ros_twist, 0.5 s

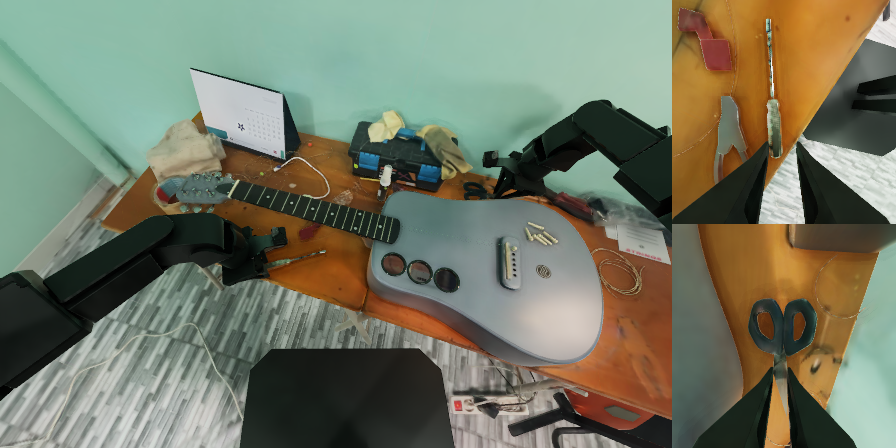R 608 -371 35, 2 20 -98, 98 -21 -2, 16. L 422 184 26, 4 -33 -94, -97 -24 4, 31. Base. Camera 217 28 573, 50 0 -87, 0 -100 0

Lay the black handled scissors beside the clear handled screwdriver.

right_twist: {linear: {x: -0.018, y: 0.057, z: 0.256}, angular: {x: 0.45, y: 0.09, z: -0.21}}
right_gripper: {position: 0.000}
left_twist: {linear: {x: -0.010, y: -0.035, z: 0.258}, angular: {x: -0.25, y: 0.09, z: 0.10}}
left_gripper: {position: 0.032}
cmd_vel: {linear: {x: 0.000, y: 0.000}, angular: {z: 0.002}}
